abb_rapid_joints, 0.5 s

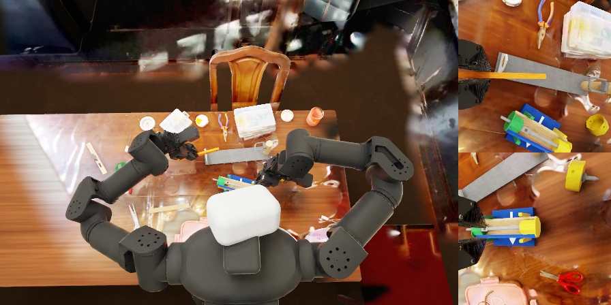R joints -94 -49 89 -129 64 -75 24, 285 -91 226, 1 27 -96, -96 28 6, 12. L joints -46 57 -47 -125 21 69 -54, 425 162 191, 13 -44 -89, -96 -27 0, 8. Camera 28 25 1325, 33 0 -94, -2 -100 0
T_ROB_R: MoveAbsJ [-94.2,-49.0,88.5,-128.7,64.2,-74.8,24.1], vmax, fine, tool0;
T_ROB_R: g_MoveTo 12.4;
T_ROB_L: MoveAbsJ [-45.9,57.2,-47.1,-125.0,21.2,69.3,-54.0], vmax, fine, tool0;
T_ROB_L: g_MoveTo 8.4;

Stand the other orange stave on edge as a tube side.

T_ROB_R: MoveAbsJ [-97.8,-49.3,92.8,-129.5,65.3,-72.0,21.9], vmax, fine, tool0;
T_ROB_R: g_MoveTo 11.8;
T_ROB_L: MoveAbsJ [-49.2,44.3,-65.0,-124.1,9.1,60.3,-58.7], vmax, fine, tool0;
T_ROB_L: g_MoveTo 0.0;
